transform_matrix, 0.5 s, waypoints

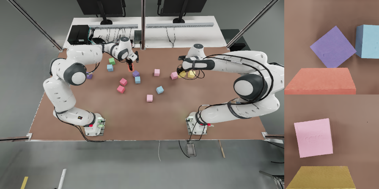R 465 -401 153, -3 0 -100, 15 -99 0, 54. L 546 147 152, -2 -3 -100, -99 -11 2, 56. Camera -110 30 1031, 36 0 -93, -1 -100 0
right matrix: 0.988 0.151 -0.030 0.465 0.151 -0.989 -0.004 -0.401 -0.031 -0.001 -1.000 0.153; gripper: 0.054
left matrix: 0.111 -0.994 -0.017 0.546 -0.993 -0.110 -0.034 0.147 0.031 0.021 -0.999 0.152; gripper: 0.056

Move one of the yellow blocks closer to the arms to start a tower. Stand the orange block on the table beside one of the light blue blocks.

right matrix: 0.999 0.042 0.003 0.279 0.042 -0.999 0.001 -0.310 0.003 -0.001 -1.000 0.134; gripper: 0.015
left matrix: 0.027 -1.000 -0.004 0.441 -1.000 -0.027 0.005 -0.023 -0.005 0.004 -1.000 0.125; gripper: 0.016
